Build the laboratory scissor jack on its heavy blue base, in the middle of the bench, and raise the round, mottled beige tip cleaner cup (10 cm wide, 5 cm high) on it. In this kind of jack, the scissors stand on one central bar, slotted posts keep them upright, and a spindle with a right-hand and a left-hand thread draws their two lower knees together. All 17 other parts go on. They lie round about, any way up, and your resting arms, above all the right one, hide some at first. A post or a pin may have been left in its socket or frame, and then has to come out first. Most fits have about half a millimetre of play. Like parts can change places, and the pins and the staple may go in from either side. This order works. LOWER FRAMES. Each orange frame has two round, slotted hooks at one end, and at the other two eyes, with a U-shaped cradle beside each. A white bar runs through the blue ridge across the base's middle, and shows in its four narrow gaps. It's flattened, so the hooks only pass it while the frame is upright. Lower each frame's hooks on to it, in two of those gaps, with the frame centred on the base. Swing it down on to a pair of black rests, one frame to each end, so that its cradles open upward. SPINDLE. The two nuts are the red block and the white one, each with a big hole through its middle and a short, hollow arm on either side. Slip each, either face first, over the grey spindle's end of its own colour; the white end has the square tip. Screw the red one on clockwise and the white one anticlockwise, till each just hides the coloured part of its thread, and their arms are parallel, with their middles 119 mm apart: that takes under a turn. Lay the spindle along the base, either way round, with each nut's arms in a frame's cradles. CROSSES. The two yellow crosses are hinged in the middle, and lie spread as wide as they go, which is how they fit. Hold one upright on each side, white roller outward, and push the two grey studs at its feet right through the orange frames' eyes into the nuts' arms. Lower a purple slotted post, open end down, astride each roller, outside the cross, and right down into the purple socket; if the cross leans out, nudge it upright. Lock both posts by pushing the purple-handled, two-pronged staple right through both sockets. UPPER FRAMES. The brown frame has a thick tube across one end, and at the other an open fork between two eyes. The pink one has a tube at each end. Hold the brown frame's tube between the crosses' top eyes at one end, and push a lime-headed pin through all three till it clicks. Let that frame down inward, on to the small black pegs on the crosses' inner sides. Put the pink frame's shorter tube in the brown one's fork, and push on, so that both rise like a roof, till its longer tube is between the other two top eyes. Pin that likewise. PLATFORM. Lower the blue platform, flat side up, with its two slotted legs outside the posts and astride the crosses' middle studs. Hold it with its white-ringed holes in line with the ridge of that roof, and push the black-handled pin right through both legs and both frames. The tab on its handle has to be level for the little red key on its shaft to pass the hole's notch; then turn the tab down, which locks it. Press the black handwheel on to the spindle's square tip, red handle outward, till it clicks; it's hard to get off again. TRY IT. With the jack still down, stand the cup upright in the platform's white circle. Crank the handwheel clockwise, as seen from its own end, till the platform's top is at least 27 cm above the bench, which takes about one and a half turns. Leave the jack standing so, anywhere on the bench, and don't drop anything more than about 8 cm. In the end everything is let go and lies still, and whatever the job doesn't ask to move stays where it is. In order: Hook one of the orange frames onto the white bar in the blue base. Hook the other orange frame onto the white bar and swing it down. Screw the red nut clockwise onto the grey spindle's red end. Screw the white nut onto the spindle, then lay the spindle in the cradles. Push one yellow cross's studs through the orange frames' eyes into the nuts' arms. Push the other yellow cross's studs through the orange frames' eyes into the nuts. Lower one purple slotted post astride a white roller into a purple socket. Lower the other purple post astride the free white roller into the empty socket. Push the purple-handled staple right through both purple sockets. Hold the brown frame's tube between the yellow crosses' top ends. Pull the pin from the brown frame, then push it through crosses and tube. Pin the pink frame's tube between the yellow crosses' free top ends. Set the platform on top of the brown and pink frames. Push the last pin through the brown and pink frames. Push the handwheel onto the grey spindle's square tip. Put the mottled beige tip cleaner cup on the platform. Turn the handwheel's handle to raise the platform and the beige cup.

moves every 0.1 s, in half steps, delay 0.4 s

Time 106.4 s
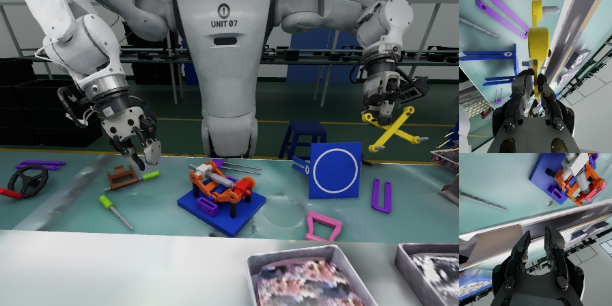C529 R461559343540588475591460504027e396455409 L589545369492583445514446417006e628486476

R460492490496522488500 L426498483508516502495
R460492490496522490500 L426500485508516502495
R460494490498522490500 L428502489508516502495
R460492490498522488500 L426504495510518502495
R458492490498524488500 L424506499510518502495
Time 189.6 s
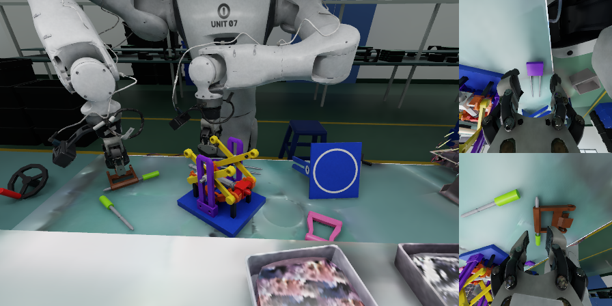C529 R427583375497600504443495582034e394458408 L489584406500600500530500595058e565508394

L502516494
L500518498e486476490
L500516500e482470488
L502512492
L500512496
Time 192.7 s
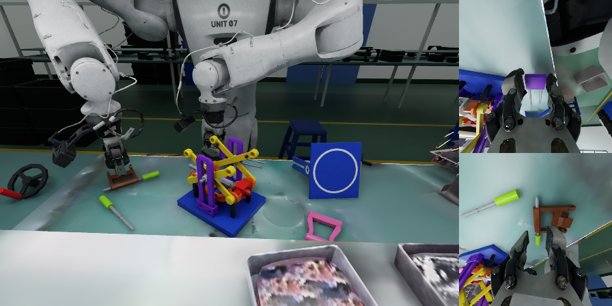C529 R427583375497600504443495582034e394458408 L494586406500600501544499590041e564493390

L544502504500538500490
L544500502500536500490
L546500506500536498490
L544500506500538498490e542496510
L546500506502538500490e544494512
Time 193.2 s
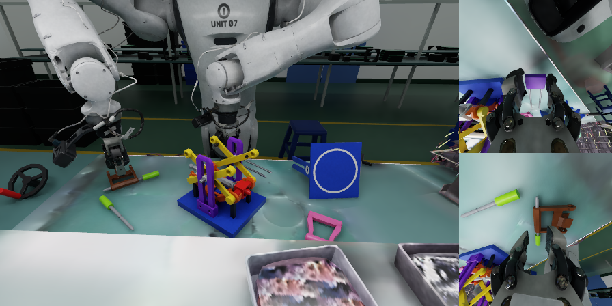C529 R427583375497600504443495582034e394458408 L504587406500600500573500569041e571487390

L544500508502536500490
L546498506500536498490
L544498508502536500490
L544500508502536500490e520460506
L542500506500536498490e506450502
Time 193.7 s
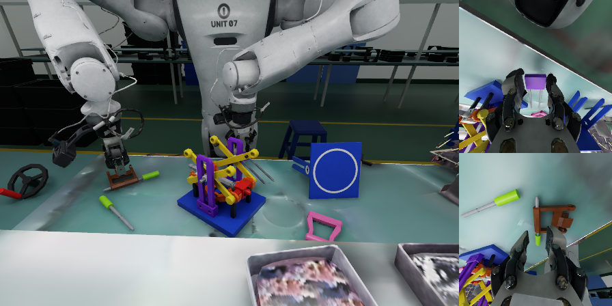C529 R427583375497600504443495582034e394458408 L515587406501600500592500539041e580483392

L542498502498538498490
L540500506502536498490
L536500506502536498490e486444500
L534500502500538498490e468430496
L534500500498540498490
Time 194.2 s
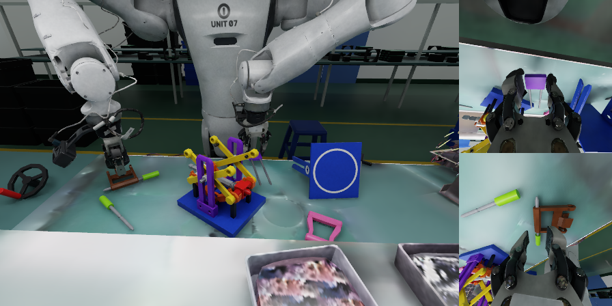C529 R427583375497600504443495582034e394458408 L525587407500600499600500505041e585475393

L530502502500538498490
L526502506500536498490e462454500
L524502504500536498490e458456500
L524502504500538498490
L520502502500538498490
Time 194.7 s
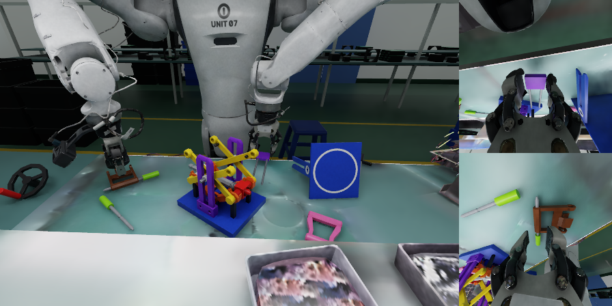C529 R427583375497600504443495582034e394458408 L533587407500600500595500470041e581464394

L506502496502524498490
L496502488500508498490
L490500484498504500490
L490500488
L490500488
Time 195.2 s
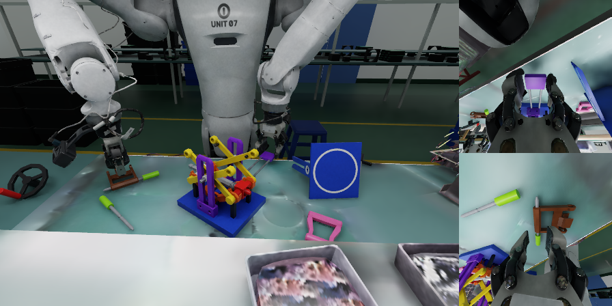C529 R427583375497600504443495582034e394458408 L537588408501600500582499443041e574456394

L490500488500504500490
L490500490
L490500490
L494500494
hold
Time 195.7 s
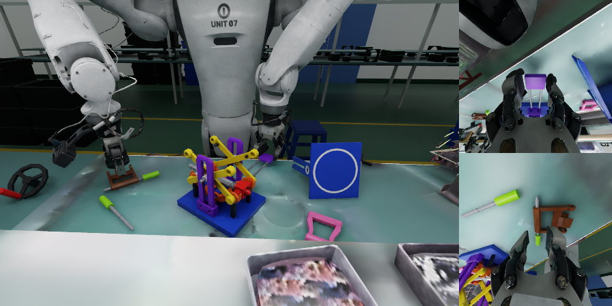C529 R427583375497600504443495582034e394458408 L535588404502600500581499441041e572456394

hold
hold
L496500498500500502490
L496500496498498504490
L496500494
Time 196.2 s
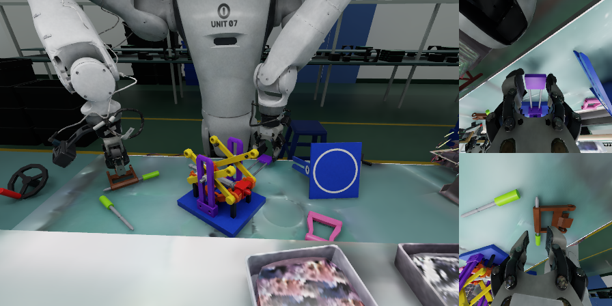C529 R427583375497600504443495582034e394458408 L534588403502600500580498441041e571455394

hold
L496500496
L494500492
L490500490
L490500492
L494500492
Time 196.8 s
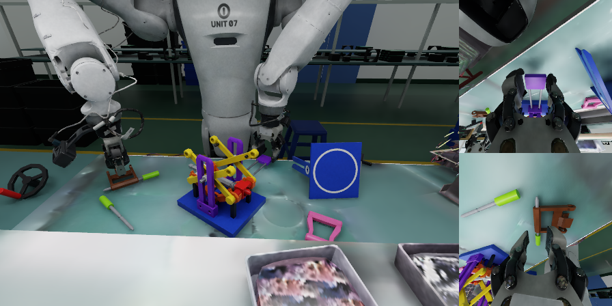C529 R427583375497600504443495582034e394458408 L533588402500600499581499441041e571455394

L494502492
L494502490
L492500488
L492500488
L494502492
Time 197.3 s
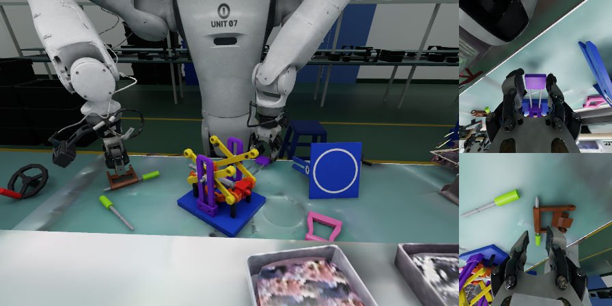C529 R427583375497600504443495582034e394458408 L531588400500600499581500441041e570455394

L496502492
L494500490
L494500490
L494502488
L494502490
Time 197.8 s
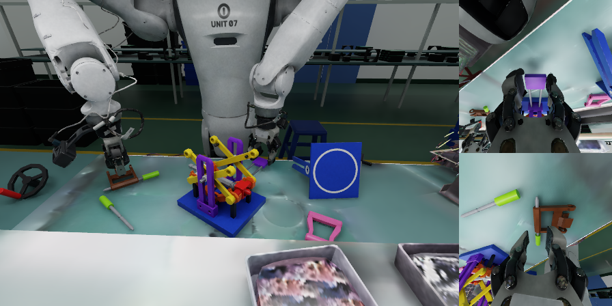C529 R427583375497600504443495582034e394458408 L529588397500600499581499441041e569456393

L494500492
L494500490
L494502488
L494502488
L496500492
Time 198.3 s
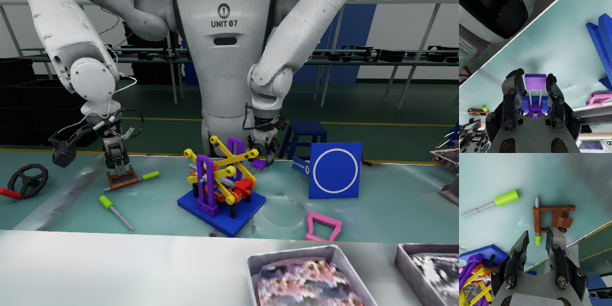C529 R427583375497600504443495582034e394458408 L528588395500600499581499441041e568456393

L496500492
L494502490
L492502488
L492502488
L496500492
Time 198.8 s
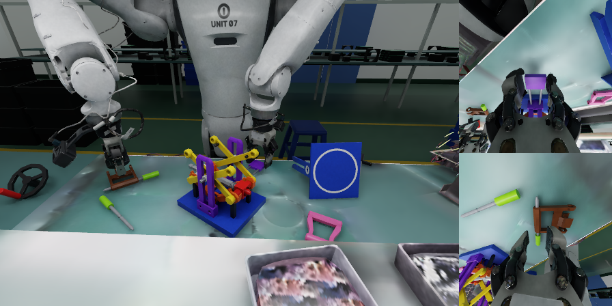C529 R427583375497600504443495582034e394458408 L526588393500600499581500441041e567456393

L496500492
L494500490
L492502488
L492502488
L496502492
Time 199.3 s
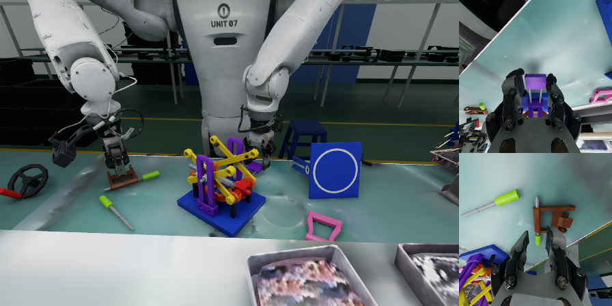C529 R427583375497600504443495582034e394458408 L524588391500600499581500441041e565456393

L496500492
L494500490
L494502488
L492502488
L496500490
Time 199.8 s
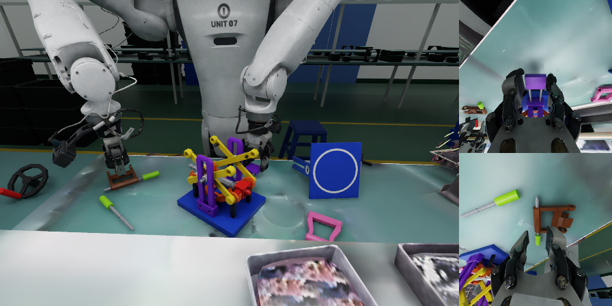C529 R427583375497600504443495582034e394458408 L523588388500600499581500441041e564457392

L496500492
L494502490
L492502488
L494500488
L496500492
